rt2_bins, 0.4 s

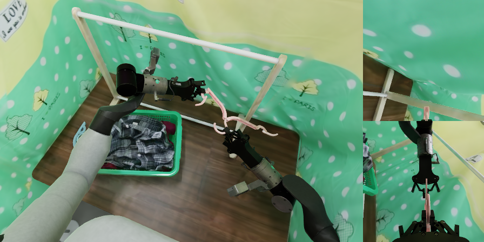R 442 -69 248, 50 85 18, 22 -33 92, 5. L 562 44 262, 41 -82 -40, 22 -34 92, 4. Camera 126 -18 844, 46 14 -88, 30 -96 0

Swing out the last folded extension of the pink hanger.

0 126 129 127 128 128 130 255 128 128 128 127 129 128 169
